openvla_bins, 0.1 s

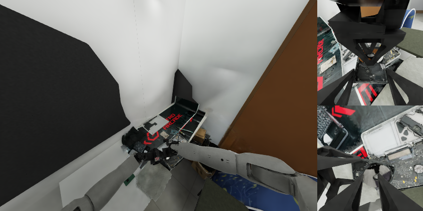R 58 425 767, -28 64 71, 94 3 34, 32. L 21 439 770, 85 22 48, 15 77 -62, 70. Base. Camera 870, 0 -83 -55

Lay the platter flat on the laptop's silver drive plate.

128 128 128 126 132 133 89 128 128 128 128 128 128 141 128 128 128
